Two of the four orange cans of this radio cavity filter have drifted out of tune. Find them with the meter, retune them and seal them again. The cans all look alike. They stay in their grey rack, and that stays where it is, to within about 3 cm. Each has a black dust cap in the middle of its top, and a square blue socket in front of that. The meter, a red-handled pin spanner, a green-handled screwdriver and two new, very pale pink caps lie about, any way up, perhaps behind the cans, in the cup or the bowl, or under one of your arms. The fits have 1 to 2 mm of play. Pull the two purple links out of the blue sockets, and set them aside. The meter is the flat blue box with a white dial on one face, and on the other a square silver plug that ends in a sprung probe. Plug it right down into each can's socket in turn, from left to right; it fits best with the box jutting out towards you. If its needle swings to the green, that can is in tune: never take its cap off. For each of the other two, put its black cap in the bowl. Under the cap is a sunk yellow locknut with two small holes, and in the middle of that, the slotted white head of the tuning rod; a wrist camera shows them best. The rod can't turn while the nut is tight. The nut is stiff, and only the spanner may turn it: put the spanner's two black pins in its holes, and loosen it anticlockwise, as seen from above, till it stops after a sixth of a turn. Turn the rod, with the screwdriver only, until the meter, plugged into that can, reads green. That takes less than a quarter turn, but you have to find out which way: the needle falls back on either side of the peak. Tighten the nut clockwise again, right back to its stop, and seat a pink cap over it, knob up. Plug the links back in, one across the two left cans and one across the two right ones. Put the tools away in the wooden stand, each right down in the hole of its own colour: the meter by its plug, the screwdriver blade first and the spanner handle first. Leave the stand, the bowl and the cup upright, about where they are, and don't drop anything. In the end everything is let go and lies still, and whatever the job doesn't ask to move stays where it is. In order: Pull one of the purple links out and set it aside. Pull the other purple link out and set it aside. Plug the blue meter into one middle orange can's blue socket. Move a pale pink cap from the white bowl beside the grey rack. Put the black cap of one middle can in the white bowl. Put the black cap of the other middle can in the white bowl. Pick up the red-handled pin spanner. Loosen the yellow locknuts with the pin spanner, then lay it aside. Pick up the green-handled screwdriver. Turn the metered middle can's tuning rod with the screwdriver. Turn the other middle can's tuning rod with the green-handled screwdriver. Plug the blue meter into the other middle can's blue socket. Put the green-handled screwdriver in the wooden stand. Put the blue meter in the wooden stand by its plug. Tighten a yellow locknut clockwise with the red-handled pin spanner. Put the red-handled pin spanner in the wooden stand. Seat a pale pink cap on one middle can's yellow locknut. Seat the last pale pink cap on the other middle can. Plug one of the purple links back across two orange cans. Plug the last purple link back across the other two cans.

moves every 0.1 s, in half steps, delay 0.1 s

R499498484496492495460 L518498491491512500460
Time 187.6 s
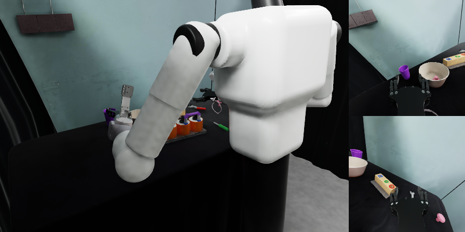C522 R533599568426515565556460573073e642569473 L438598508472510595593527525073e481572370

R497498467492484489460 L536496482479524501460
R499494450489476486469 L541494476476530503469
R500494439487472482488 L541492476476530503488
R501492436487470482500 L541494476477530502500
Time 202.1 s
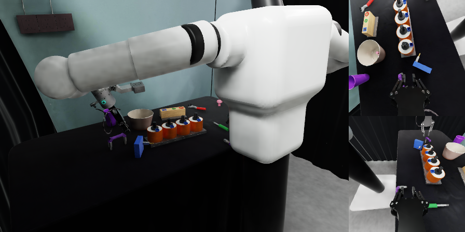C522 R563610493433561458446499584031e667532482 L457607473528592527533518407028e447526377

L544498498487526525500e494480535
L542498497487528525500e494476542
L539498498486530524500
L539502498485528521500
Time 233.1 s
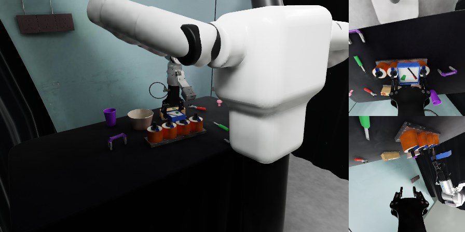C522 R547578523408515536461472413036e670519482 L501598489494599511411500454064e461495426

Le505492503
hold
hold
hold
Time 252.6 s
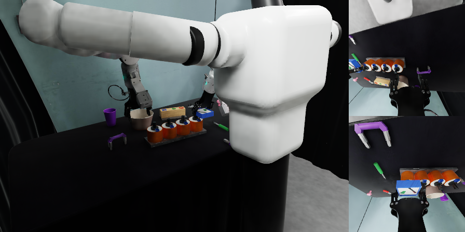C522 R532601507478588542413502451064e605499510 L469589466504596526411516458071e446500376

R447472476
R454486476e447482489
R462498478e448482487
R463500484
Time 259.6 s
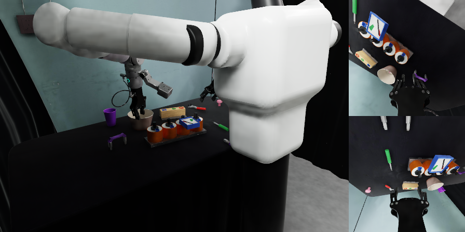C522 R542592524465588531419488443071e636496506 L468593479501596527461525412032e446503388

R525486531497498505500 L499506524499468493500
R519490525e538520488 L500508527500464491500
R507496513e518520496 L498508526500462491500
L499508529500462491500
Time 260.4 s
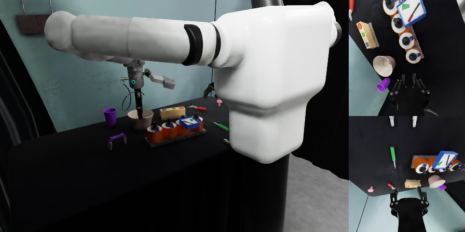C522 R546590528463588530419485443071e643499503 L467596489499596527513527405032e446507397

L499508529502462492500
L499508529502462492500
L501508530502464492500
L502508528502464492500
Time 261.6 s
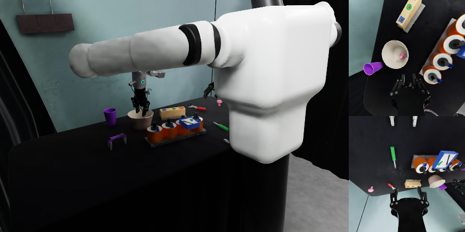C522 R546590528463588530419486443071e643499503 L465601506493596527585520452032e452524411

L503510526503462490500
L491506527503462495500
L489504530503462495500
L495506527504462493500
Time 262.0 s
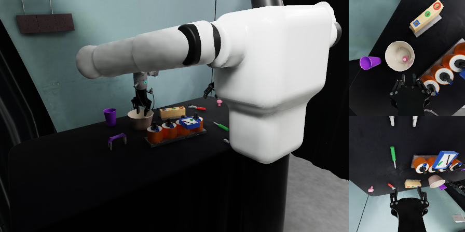C522 R546590528463588530419486443071e643499503 L465603510493596527596514475032e454526416

L498508526504464493500
L501510525503464490500e517512524
L503510526503464490500e515496528
L494506526503464495500
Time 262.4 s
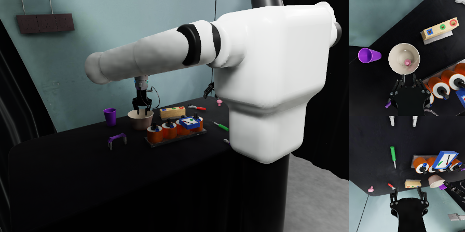C522 R546590528463588530419486443071e643499503 L465605515492596527600507503032e458530420

L495508527504464493500
L498518526504468493500
L498522521503476495500e517498524
L501520516500482496500e513492522
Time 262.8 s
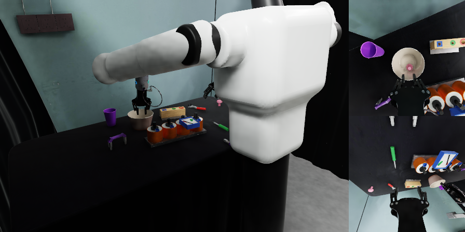C522 R546590529463588530419486443071e643499503 L464608521490596528596501529032e461531425

L496514512500492500500
Re504510500 L497512510
Re504510500 L499514506
L501516503
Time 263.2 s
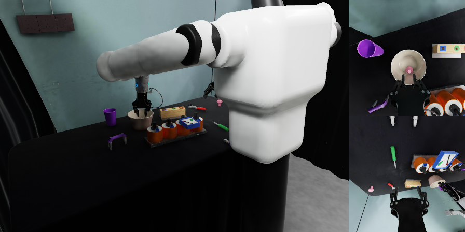C522 R546590529463588530419486443071e643499503 L463610522489596527594501533032e463531427

L503516504
L502516505
L503510504e504492509
L502504501e502490505
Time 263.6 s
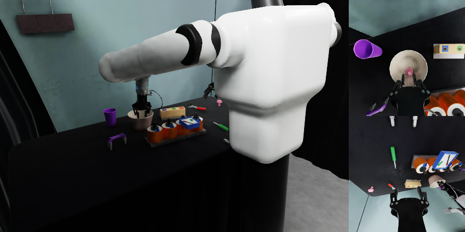C522 R546590529463588530419486443071e644500503 L463614523490596527594501533032e464532428

L499496502
L501496503
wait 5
L502514505498500499500
L501526507
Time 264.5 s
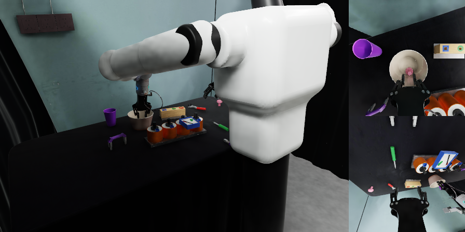C522 R546590529463588530419486443071e644500503 L463614524490596527594501533032e464531429

L499522502496500498500
L499522497
L499520502
L500522500
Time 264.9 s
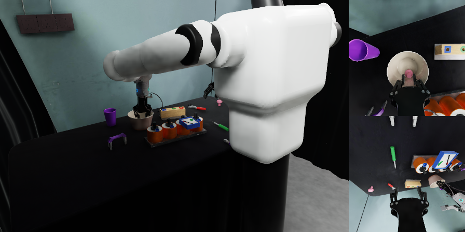C522 R546590529463588530419486443071e644500503 L463617525490596526595501533032e467532431

L499518502496500498500
L497518501e512494515
L498512499
L493508501
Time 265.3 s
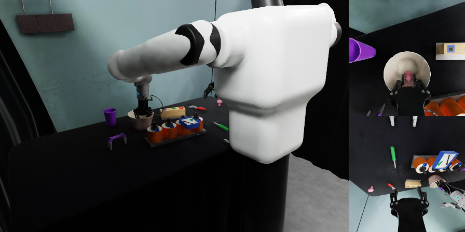C522 R546590529463588530419486443071e644500503 L463621525491597525595500532032e469532434

L496510503
L497508501
L499506497
L499504497500498500468
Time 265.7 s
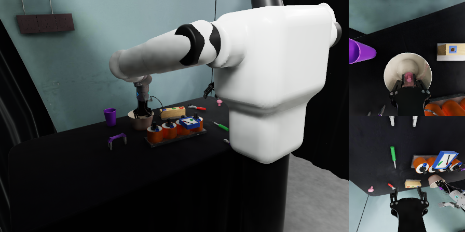C522 R546590529463588530419486443071e644500503 L463622526491596525595501532032e470532434

L499504497500498500468
L499504497500500500481
L499504497500500500487
L499504497498500499487
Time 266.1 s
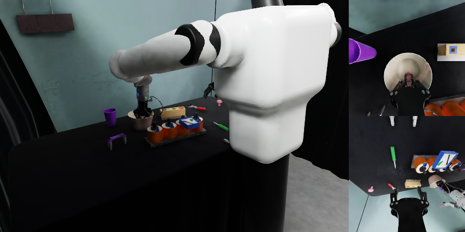C522 R546590529463588530419486443071e644500503 L463622526491596525594501533014e470532434

L499502497498500499487
hold
hold
hold
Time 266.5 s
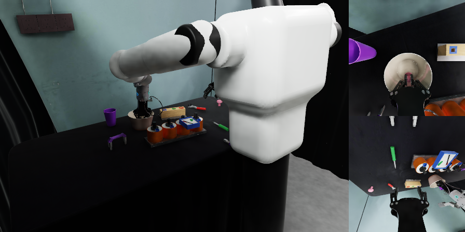C522 R546590529463588530419486443071e644500503 L463622526491596525594500533014e470532434

hold
L499486497
L499468497
L500432504
L498404508
L497416510
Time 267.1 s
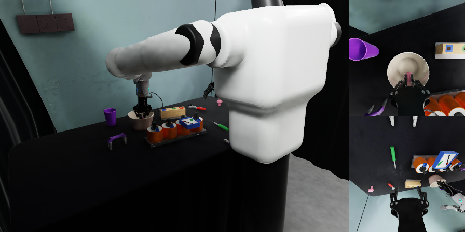C522 R546590529463588530419486443071e644500503 L463615524491597523594501533014e467529433

L497440510
L499468506
L499484506
L498492504
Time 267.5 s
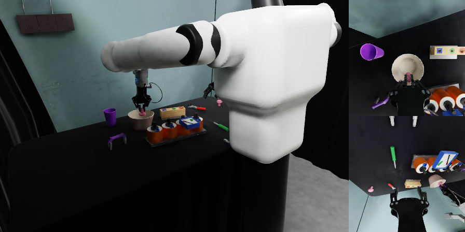C522 R546590529463588530419486443071e644500503 L463605525491597524594501533014e465525432

L500492504
L500492504
L499494502
hold
hold
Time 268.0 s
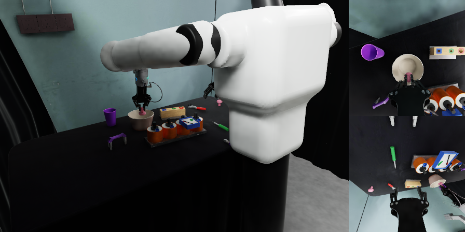C522 R546590529463588530419486443071e644500503 L463604525491597524595501533014e464524431

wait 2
L511480483500508500490
L520462465500514500490
L530446446500524500490
L538440430498532499490
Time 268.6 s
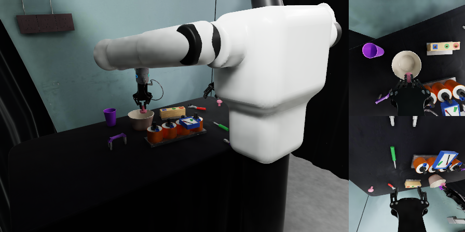C522 R546590529463588530419486443071e644500503 L466599520493597524597501526014e460522427

L538454430500532500490
L534472437502528501490
L534486441500526500490e475470456
L534492441498526499490e479470458
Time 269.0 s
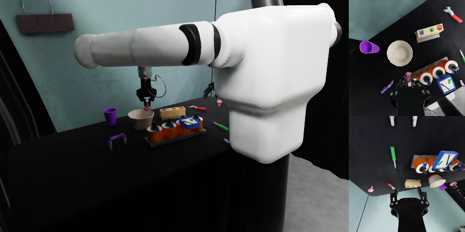C522 R546590529463588530419486443071e644500503 L475591505500597525600500502014e452518414

L530498437499526502490
L531504439500524500490
L534514439498524499490
L534522437499526497490e487486460
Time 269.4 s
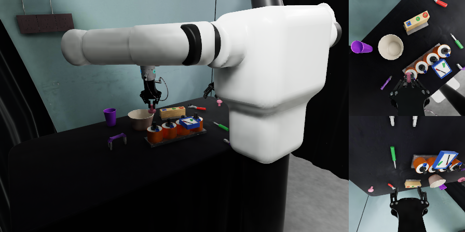C522 R546590529463588530419486443071e644500503 L481591494503597525599501484014e448515405

L536526438499526497490e489478461
L528530440500522500490
L532536442500522500490
L534542439500524500490
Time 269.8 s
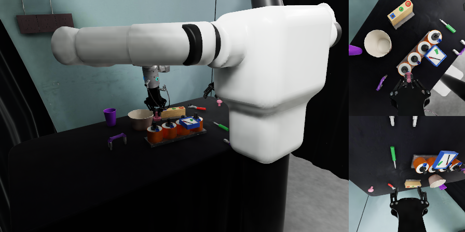C522 R546590529463588530419486443071e644500503 L486596484507596525595501469014e447514398

L533550443499522497490e495492475
L532556447499518497490e497488483
L524556449500518500490
L517534466498510499490
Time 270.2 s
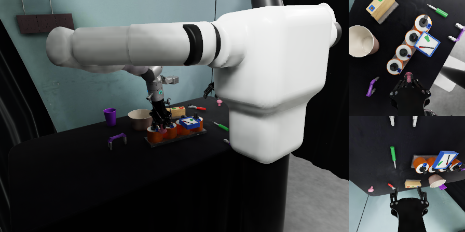C522 R546590529463588530419486443071e644500503 L492605474511596526589502454014e446514394

L514540473496506498490
L510548480500508500490
L513552475498508499490e501506507
L509540482e502502510
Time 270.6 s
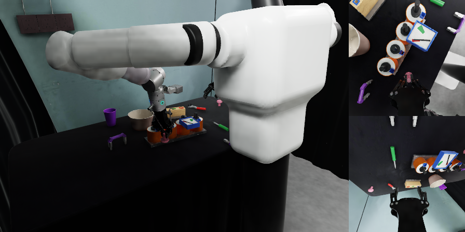C522 R546590529463588530419486443071e644500503 L495615468513596525586502449014e446517393

L503532490
L499526497
L500526496
L501522498
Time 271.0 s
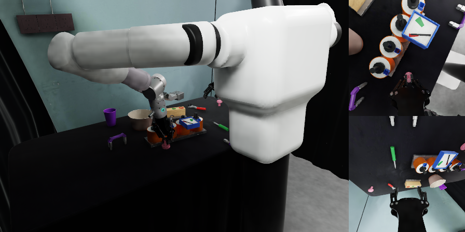C522 R546590529463588530419486443071e644500503 L495620468513596525585502448014e446518394

L501520498
L501518498
L500514496
L499514497
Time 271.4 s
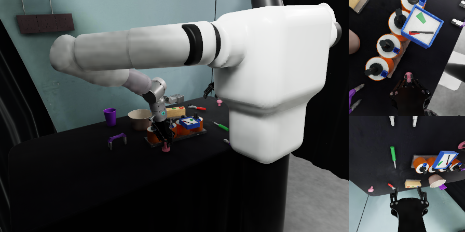C522 R546590529463588530419486443071e644500503 L495622468513596525585502448014e446519395

L501514498
L501510498
L501506498
L501504498
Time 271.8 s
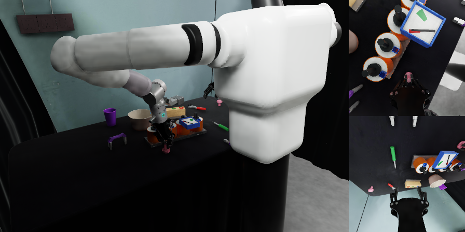C522 R546590529463588530419486443071e644500503 L495624468513596525585502448014e446519396

L501504498
L501504498
L501504498
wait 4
L500500500499500497516
L500500500499500497516
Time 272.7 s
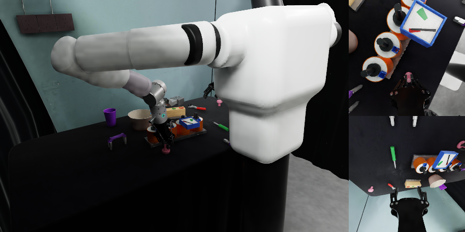C522 R546590529463588530419486443071e644500503 L496624467514596524585501448015e446520396

L498500499500500500513
hold
hold
hold
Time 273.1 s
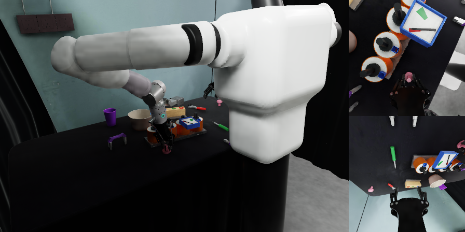C522 R546590529463588530419486443071e644500503 L495624467514596524585501448028e446519395

hold
L496474494
L493448487
L492436507508496497500
L496436529516490495500
L499440551525484490500
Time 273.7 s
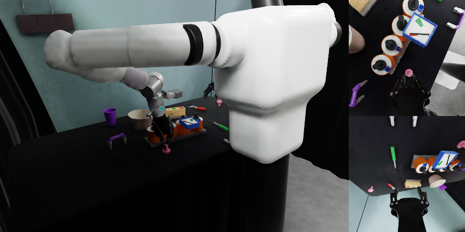C522 R546590529463588530419486443071e644500503 L494613468515595529587501451028e445516389

L501444568530482489500
L500448570531482487500
L504450567530482486500
L503466555523484489500
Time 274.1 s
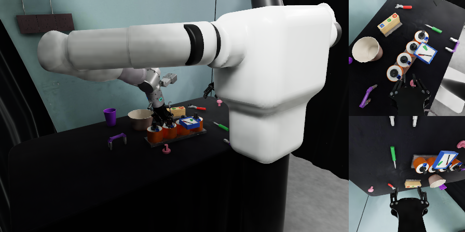C522 R546590529463588530419486443071e644500503 L495602483518584552593503463028e445516385

L505484543517490493500
L505494534510492494500
L503496529509494496500
L502496519505496498500e501516503
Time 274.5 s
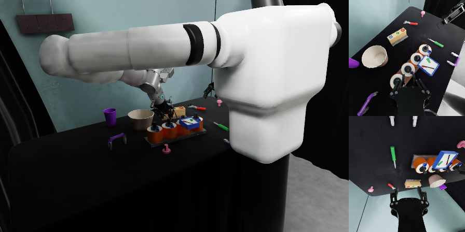C522 R546590529463588530419486443071e644500503 L495599490518578560595502469028e445518386

L501506512
L501512512
L502514510
L504512511
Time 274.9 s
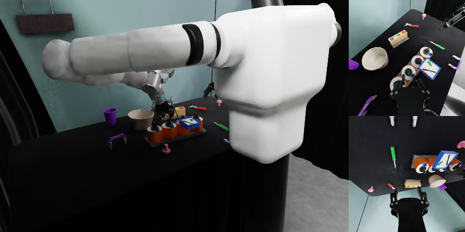C522 R546590529463588530419486443071e644500503 L496600492518577561595502470028e446520387

L504512511
L502512510
L499508506
L499506502
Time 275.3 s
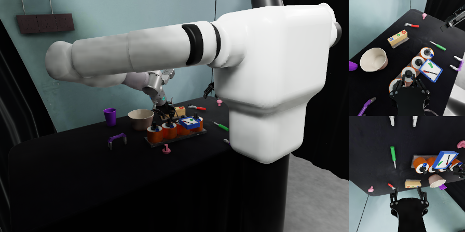C522 R546590529463588530419486443071e644500503 L496602494518577562595502470028e446521390

hold
hold
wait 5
L503508508
L504516513
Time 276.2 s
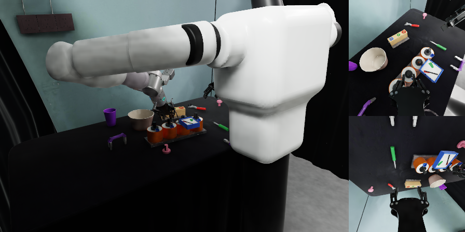C522 R546590529463588530419486443071e644500503 L496602495518577562596502470028e446522390

L505518512
L504516509
L503512508
L503510508
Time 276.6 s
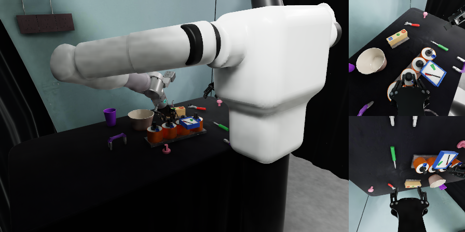C522 R546590529463588530419486443071e644500503 L497605497518577562596502470028e447523393

L503510508
L503512508
L502508505
L501504503
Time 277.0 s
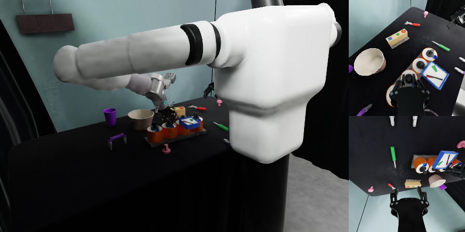C522 R546590529463588530419486443071e644500503 L498607499518577562596502470028e447524395

hold
L500500500502500501471
L501500498502500501471
L502500496500500500483
